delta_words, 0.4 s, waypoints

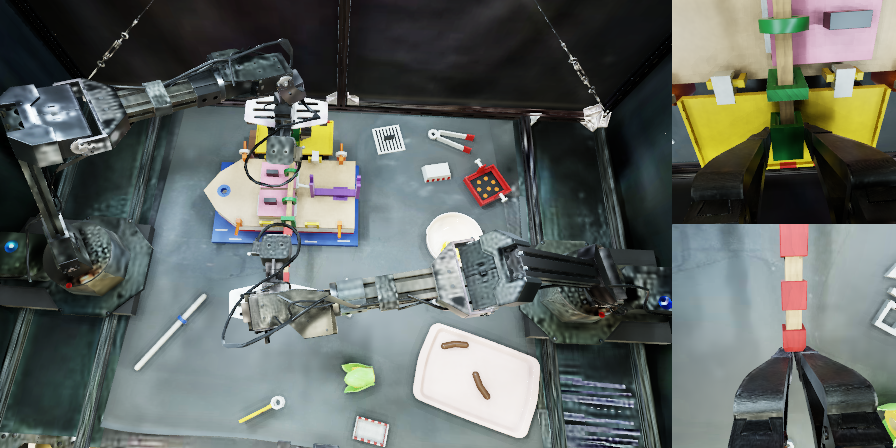R -93 819 151, 3 97 25, 100 -2 -2, 0. L -84 787 488, 0 100 6, -100 0 3, 24. Camera 899, 0 94 35, 100 0 0

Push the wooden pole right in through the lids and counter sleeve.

R up 9 away 12 tipleft 1 L right 0 close 12
